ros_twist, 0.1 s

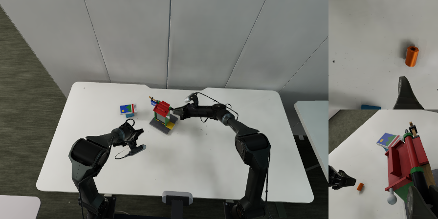R 449 -13 181, 24 85 -46, 74 -47 -48, 14. L 319 230 73, 22 13 -97, -53 85 -1, 37. Camera -80 48 1042, 53 0 -85, 4 -100 3

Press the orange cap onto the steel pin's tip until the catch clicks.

right_twist: {linear: {x: 0.000, y: 0.000, z: 0.000}, angular: {x: 0.00, y: 0.00, z: 0.00}}
right_gripper: {position: 0.000}
left_twist: {linear: {x: 0.028, y: 0.010, z: -0.095}, angular: {x: 0.00, y: 0.00, z: 0.00}}
left_gripper: {position: 0.038}
